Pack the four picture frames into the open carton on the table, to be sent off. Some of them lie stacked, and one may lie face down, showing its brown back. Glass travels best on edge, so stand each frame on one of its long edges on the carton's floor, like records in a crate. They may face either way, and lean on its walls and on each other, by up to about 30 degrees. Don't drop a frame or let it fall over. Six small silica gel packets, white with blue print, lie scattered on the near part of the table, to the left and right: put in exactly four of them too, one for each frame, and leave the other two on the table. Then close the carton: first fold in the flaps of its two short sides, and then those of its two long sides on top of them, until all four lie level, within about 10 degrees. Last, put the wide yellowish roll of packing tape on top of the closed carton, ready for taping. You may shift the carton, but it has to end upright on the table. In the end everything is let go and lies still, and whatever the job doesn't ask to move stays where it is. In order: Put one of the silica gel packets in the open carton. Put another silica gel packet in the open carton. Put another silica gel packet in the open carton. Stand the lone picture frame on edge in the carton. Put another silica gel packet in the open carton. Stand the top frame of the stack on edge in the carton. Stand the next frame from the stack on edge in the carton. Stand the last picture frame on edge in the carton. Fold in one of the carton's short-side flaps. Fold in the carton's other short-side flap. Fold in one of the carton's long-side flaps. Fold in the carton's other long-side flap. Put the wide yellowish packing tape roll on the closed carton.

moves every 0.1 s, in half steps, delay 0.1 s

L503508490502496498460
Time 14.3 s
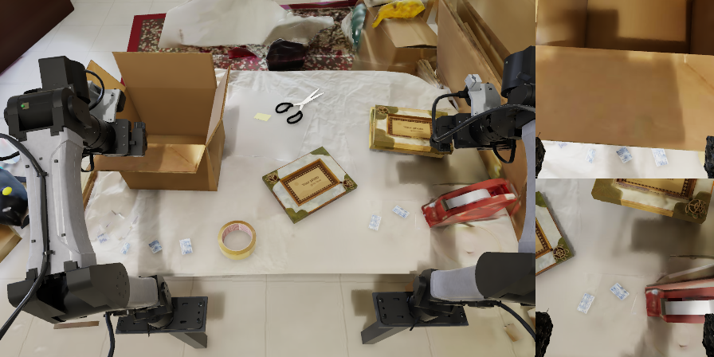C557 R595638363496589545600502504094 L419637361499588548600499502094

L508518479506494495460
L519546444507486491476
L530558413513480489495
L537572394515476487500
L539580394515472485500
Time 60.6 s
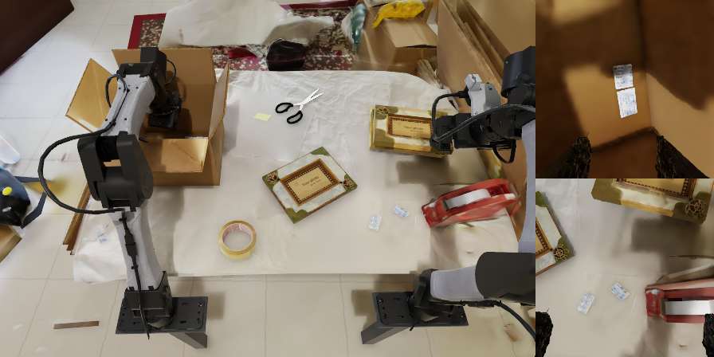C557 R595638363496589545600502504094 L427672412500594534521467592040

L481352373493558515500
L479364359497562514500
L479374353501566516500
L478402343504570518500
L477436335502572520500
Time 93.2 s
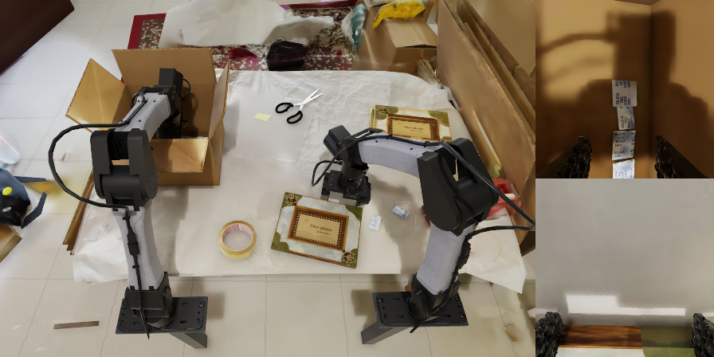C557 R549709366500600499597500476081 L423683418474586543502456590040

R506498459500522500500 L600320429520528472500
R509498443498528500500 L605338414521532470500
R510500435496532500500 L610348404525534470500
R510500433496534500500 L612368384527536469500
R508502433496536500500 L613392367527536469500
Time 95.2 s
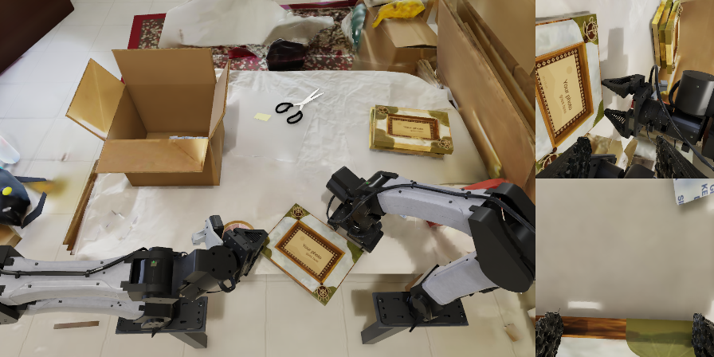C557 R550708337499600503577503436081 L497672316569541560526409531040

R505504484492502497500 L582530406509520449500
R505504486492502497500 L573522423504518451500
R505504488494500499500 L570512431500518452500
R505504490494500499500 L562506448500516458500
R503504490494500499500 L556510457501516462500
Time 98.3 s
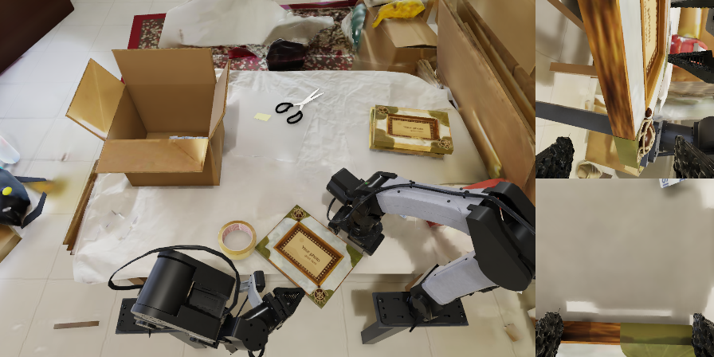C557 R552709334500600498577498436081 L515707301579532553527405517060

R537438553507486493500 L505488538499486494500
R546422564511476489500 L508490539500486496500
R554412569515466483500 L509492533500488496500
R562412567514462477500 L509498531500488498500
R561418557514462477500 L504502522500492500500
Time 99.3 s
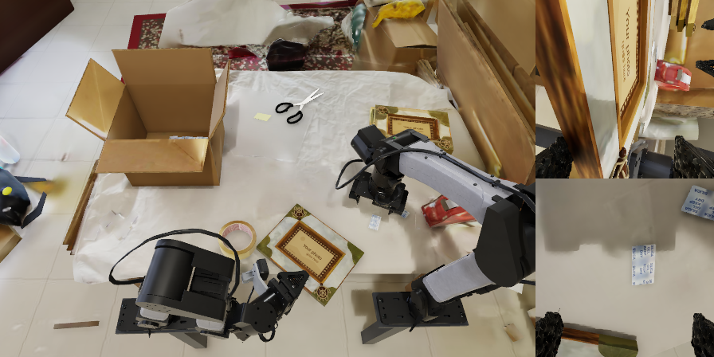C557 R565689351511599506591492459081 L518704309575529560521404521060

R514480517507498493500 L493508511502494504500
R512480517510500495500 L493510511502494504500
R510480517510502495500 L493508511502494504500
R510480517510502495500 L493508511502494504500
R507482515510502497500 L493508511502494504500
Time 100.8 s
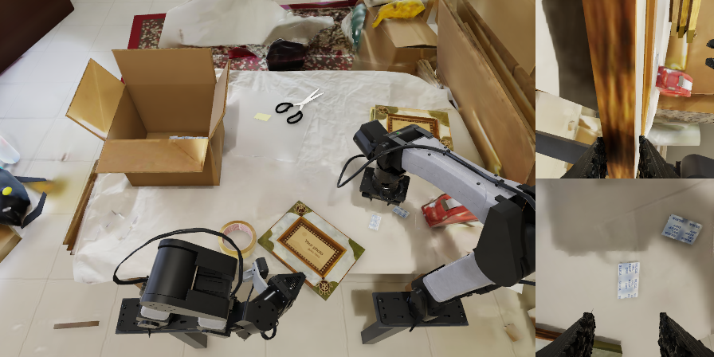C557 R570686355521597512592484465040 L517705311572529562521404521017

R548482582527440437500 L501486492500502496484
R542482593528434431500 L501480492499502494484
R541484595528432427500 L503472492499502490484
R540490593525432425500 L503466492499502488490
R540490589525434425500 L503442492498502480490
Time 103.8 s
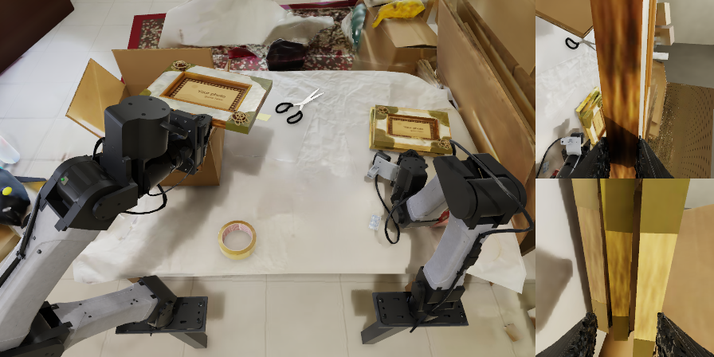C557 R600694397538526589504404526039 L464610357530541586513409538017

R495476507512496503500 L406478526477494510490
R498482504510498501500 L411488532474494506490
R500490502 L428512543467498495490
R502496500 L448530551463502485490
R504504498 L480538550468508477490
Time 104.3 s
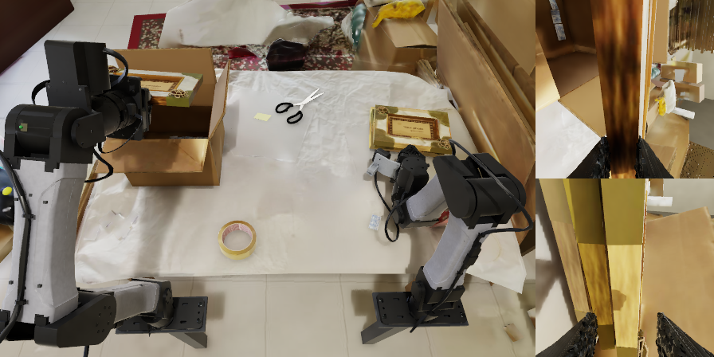C557 R599690398536520591504402520039 L436612369507562578506422562017

R502508496 L504536546474512474490
R502508496 L522514526488516477490
R500508496 L530490517498516482490
R500506496 L531472505509514485490
R500506496 L532466501513514489490
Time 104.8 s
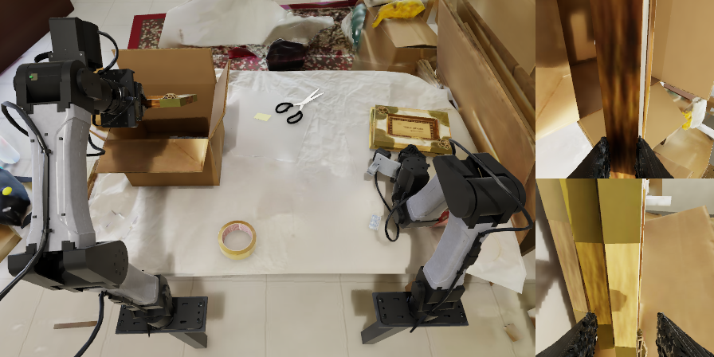C557 R599691398536520591504402520039 L432622377512575565498435576017

R500506498 L532466497513512491490
R500506498 L530468497513512491490
R500504498 L530468497513512493490
R500504498 L530468499513512493490
L526468500513510493490
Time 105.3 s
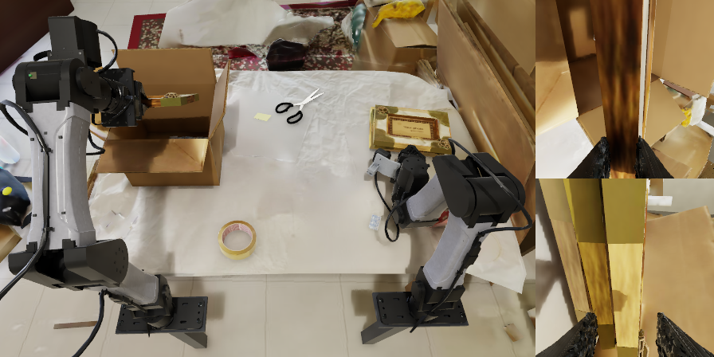C557 R599691398536520591504402520039 L433622377514575565498435576017

L518470498512508495490
L514474499512506497490
L508480499510504499490
L506486499508502501490
L502492504
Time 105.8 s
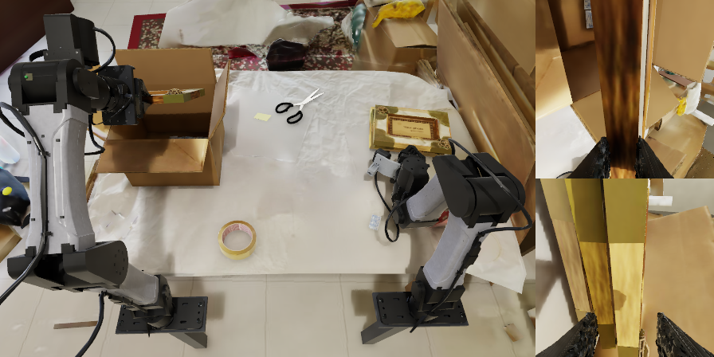C557 R599691398536521591504402520039 L435618376518572567498432573017

L499498506
L497504506
L494506505
L496508504
L496508502
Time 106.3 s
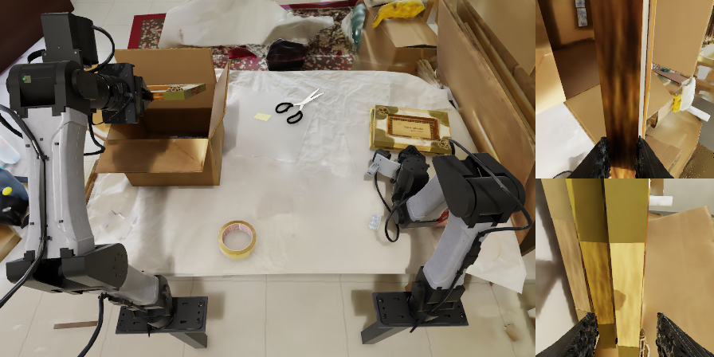C557 R599691398536521591504402520039 L436617377518570569499430571017

L496508502
L496510502
L498508502
L498508500
L498506500
L498506500
L498504500
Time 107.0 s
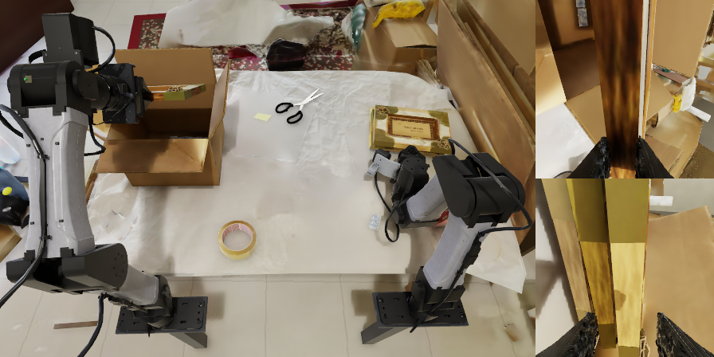C557 R599691398536521591504402521039 L436618377518570569499430572017

hold
hold
hold
R508498499500500500514 L494508505492498503490
R516494499500502500514 L493516509486496505490
R518494502500502500508 L492528525477496510490
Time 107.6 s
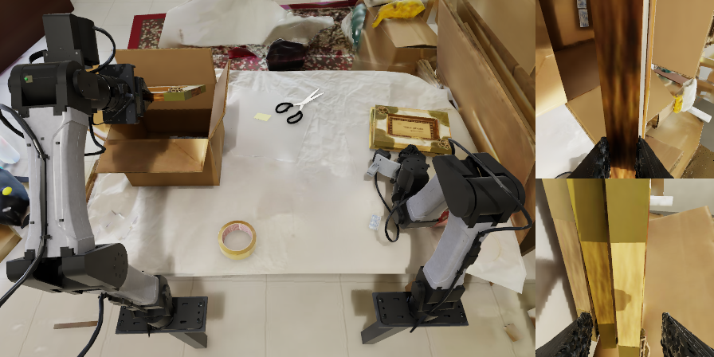C557 R600691398536521591504402521052 L435618378517571568499431572017

R518494504 L495538533467494515490
R517490515502502500500 L499554538461496514490
R518488522504502500500 L501572534457496512490
R519486534506504501500 L500590522455496508490
R520486544508504501500 L499596512454496506490
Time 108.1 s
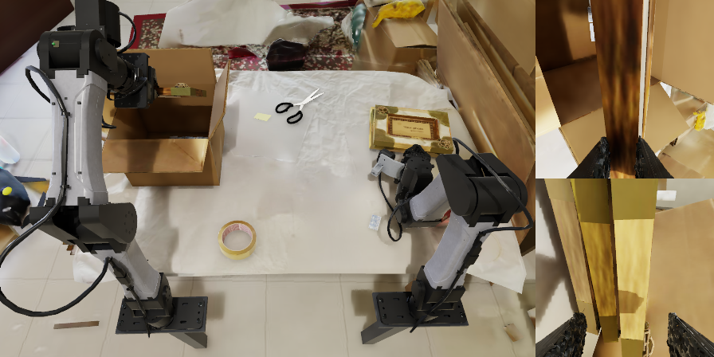C557 R603692399538522590505402521052 L435628390511583555503445583017

R516484545508502501500 L500598504456496502490
R516486541508502501500 L500596500460496500490
R511484533508502501500 L498594496462496497490
R508484527506502499500 L497600492460494498490
R506482520506500499500 L497604492460494498490
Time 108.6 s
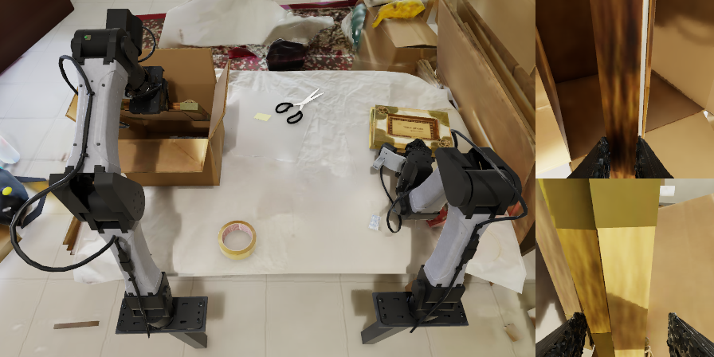C557 R605693404540520590505402520052 L435644394511592538503461592017

R506482518506500499500 L499604490458496498490
R507484515 L499598486460494498490
R505484516 L498590482462494497490
R505484516 L500580476464494497490
R503486512 L500570474466496497490
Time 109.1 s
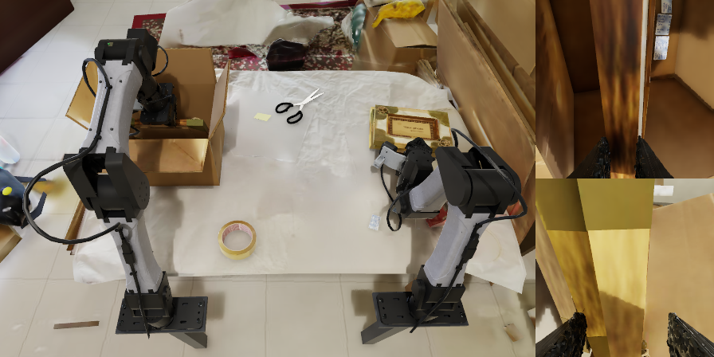C557 R606691405540519590505402518052 L435660396511597522504477597017

R501492506 L500556474472496499490
L499546472474496498490
L499534470476494498490
L499528470478494498490
L499526470478496498490
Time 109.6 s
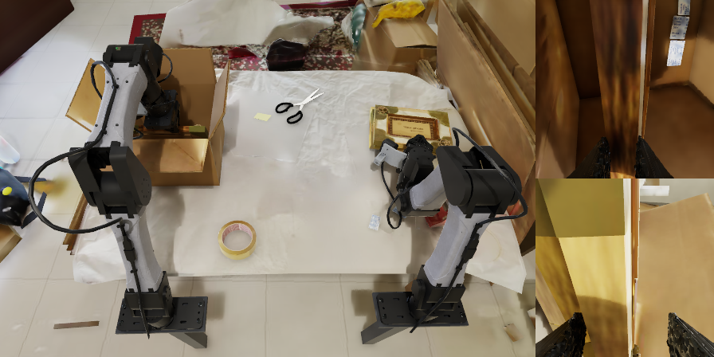C557 R606690406540518590505402517052 L435664396511598518504481598017

L499524470480494498490
L499524470480494498490
L499524470480494498490
L499522470480496498490
L499518472482496498490
L499510472484496499490
L500502476488496499490
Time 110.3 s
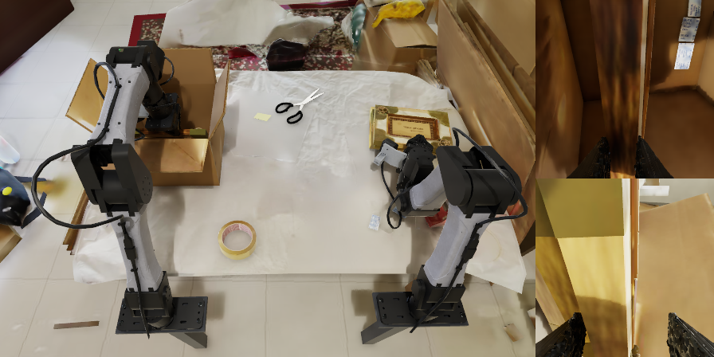C557 R606690406540518590505402517052 L435667395511598513503486599017

L500498482492498499490
L501498490
L502498498
L502496502
L502496504
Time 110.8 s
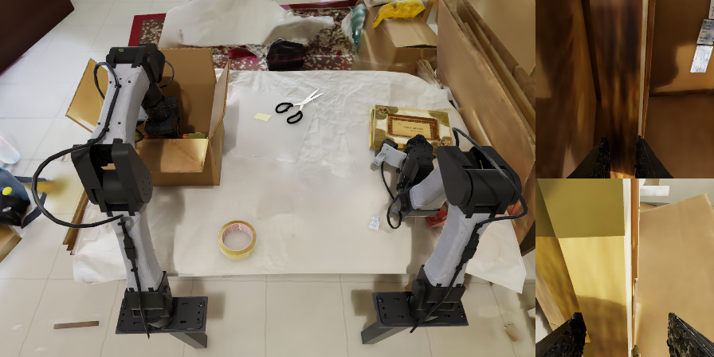C557 R606691406540518590505402517052 L435668393511599509502491600017

L502496504
L500496504
L500496504
L500496504
L500496504
L500496504
L500496504
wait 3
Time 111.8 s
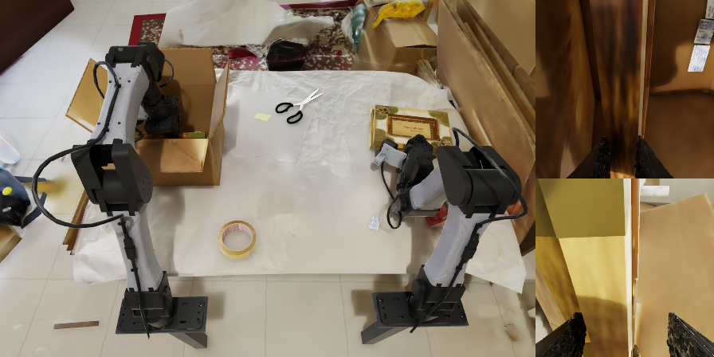C557 R606691406540518590505402518052 L435667393511599510502490599017

hold
R500498500500500500460 L500510498
R500498500500500500460 L500516498496500500490
R500496500502500500467 L500522498
R500494502502500502482 L500526498492500501490
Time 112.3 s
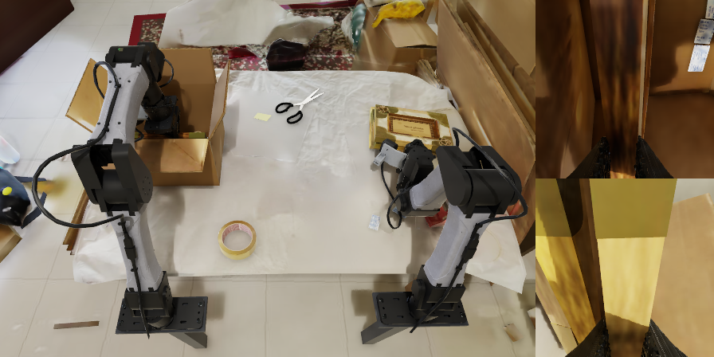C557 R606691406540518590505402518019 L435667393511599510502490599017

R500488502504500502482 L500526498492500501490
R500484502504500502482 L502524498494500501490
R500472502508500501490 L502516498
R500462502510500501490 L502510496
R500448502514500501490 L502510496
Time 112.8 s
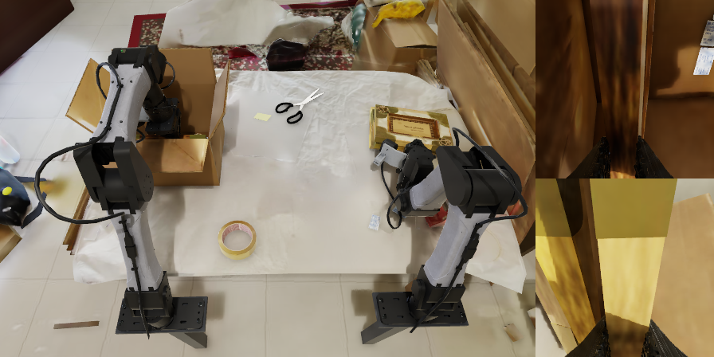C557 R606691406540519590505402518019 L435669393511599507502492600017

R500434502518500500490 L502510496
R500430502520500500490 L502510496
R500428502522500500490 L502510496
R500434502522500500490 L502510496
R500438504522500500490 L500510498
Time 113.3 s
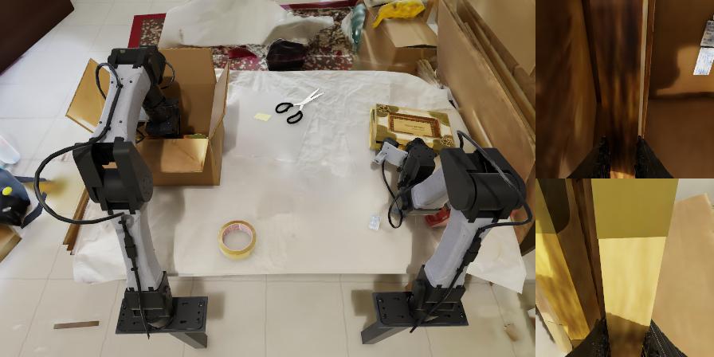C557 R606689406540519590505402518019 L435669393511599508501492600017

R500440504522500500490 L498510498
R500440504522500500490 L498510498
R500440504522500500490 L498510498
R500440504522500500490 L500510498
R500444504520500500490 L500510498
R500454502518500500490 L500510498
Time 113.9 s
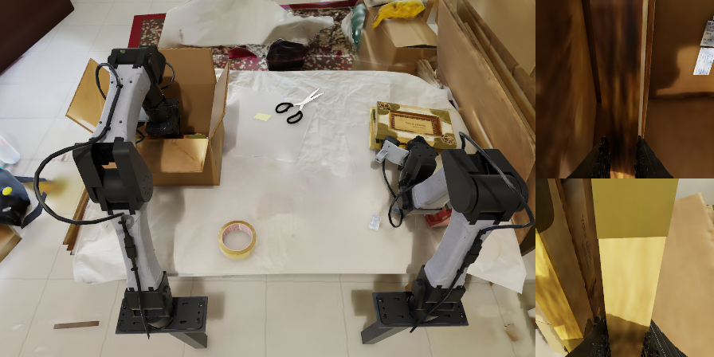C557 R606685406540516590505401515019 L435669393511599508501492600017

R500466502514500501490 L500510498
R500480502510500501490 L500510498
R500490500 L498510498
R500496500 L498510498
L498510498
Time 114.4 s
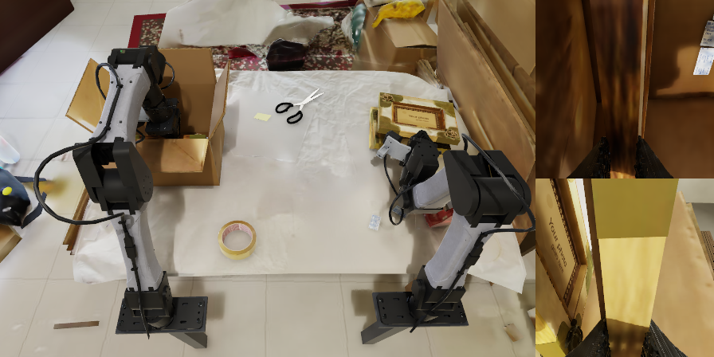C557 R606681406540510591505401509019 L435669393511599508501492600017

L500510498
R502506500 L500510498
R502506500 L500510498
R500506500 L498510498
R500506500 L498510496
R500506500 L500510498
R500504500 L500510498
R500504500 L500510498
R500504500 L498510498
R500504500 L500510498
R500504500 L500510498
R500504500 L500510498
R500502498496500500490 L498504496496500500514
R498500498492500499490 L497498494496500500508
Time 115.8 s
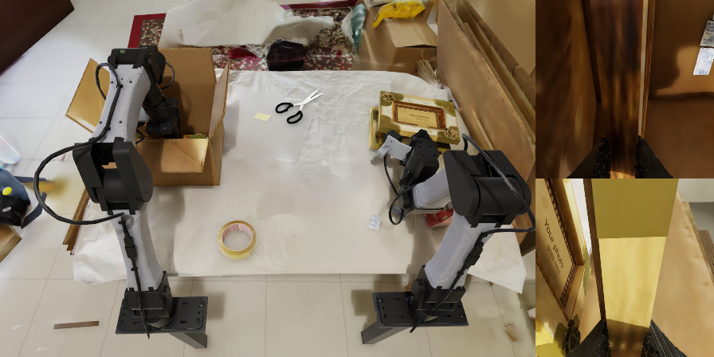C557 R606681406540510591505400508019 L435669393511599508501492600017

R486468495492490501490 L500496496498500500506
R473438494494482503490 L500496496
R444410481500464504490 L500490496500500500500
R421408471505448506490 L500484496502500500500
R406434460501438506490 L499468494508500499500
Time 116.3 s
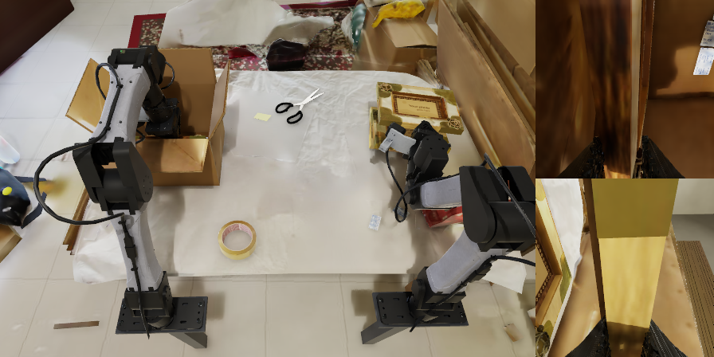C557 R601663404527505596506400503019 L435669393511599508501492600024

R398464455495434507490 L501450492512500501500
R393484453491432507490 L503432490518502500500
R391488452491430507490 L505414490524502498500
R391482448493430507490 L515384483535512491500
R391478446497430506490 L526366476543522484500
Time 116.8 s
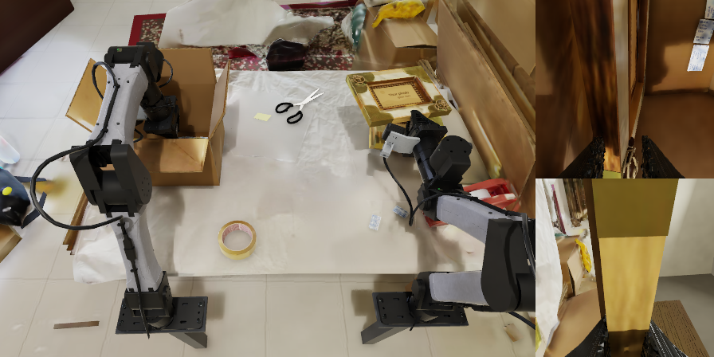C557 R583649395488498599509400499019 L435663392512598514501486599024

R389476444497430506490 L545364464548536478500
R389478444497432506490 L557372459552548471500
R389476444497432506490 L562394452549554469500
R391468444499432506490 L562410454549556467500
R384458442501430506490 L565418460551556467500
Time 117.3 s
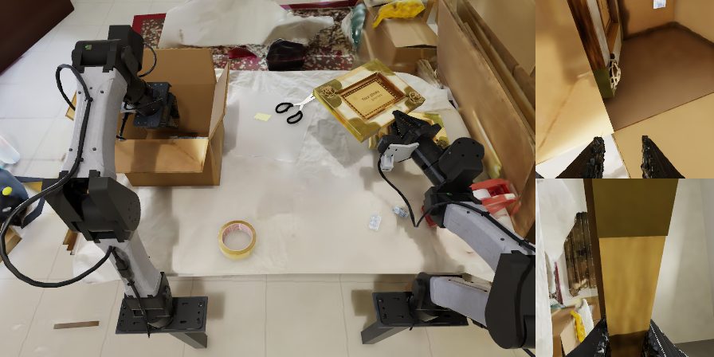C557 R566641385451493587513401499019 L444643382533589532518461590024

R382446440505430506490 L565416462553558467500
R384436438507430505490 L567412460555558465500
R388434438509432507490 L569410458557558465500
R392432437511432507490 L568410454557558465500
R394438441509434507490 L570408452559558465500
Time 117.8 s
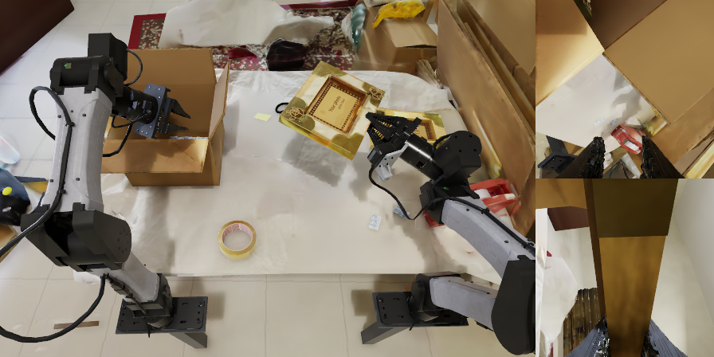C557 R545629374419485557518402499019 L454633373560571536531438572024

R397448447505436506490 L568408452559558465500
R399454451502436504490 L568408448559558465500
R410460458500444504490 L565408446561558464500
R421468467500452504490 L565408442561558462500
R442482483496468502490 L565410440559556463500
